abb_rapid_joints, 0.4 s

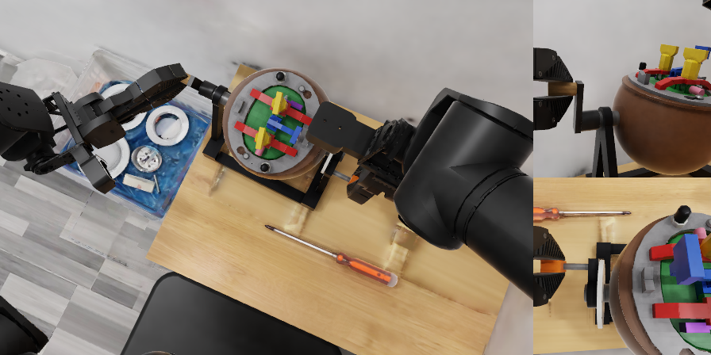R joints -141 -17 142 -110 -95 35 31, 420 -72 147, 0 11 -99, 100 -3 0, 14. L joints 30 128 -22 -125 3 4 66, 452 265 183, 83 -55 1, 1 -1 -100, 16. Camera 211 -4 884, 21 9 -97, 42 -91 0
T_ROB_R: MoveAbsJ [-141.1,-16.6,142.4,-109.5,-95.1,35.2,31.3], vmax, fine, tool0;
T_ROB_R: g_MoveTo 14.4;
T_ROB_L: MoveAbsJ [29.8,128.0,-22.5,-125.0,3.4,4.0,65.8], vmax, fine, tool0;
T_ROB_L: g_MoveTo 16.0;

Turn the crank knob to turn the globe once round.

T_ROB_R: g_MoveTo 0.0;
T_ROB_L: MoveAbsJ [30.7,127.9,-20.3,-123.3,4.3,3.2,64.4], vmax, fine, tool0;
T_ROB_L: g_MoveTo 0.0;
